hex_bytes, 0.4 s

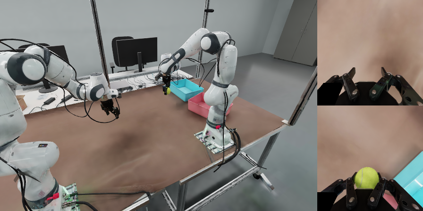R 77 662 1312, 5 100 1, 35 -3 94, 67. L -332 673 945, 10 98 17, 87 0 -50, 85. Camera 822, 0 52 85, 100 0 0

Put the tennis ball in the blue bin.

712ABD7E2806800807AF9800800800800800800000
